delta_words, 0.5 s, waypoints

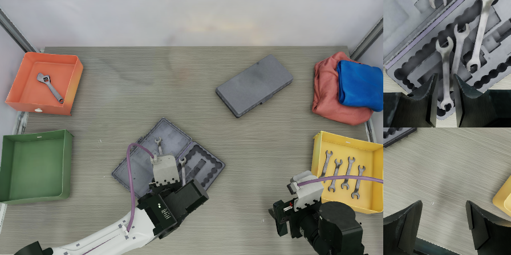R 230 726 76, -28 67 69, 93 0 37, 61. L -61 821 113, -7 84 53, 98 -4 20, 21. Camera 863, 0 93 37, 100 0 0

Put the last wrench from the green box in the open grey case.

R left 8 up 2 away 7 tipaway 1 open 1 L left 4 near 4 tipaway 0 open 15
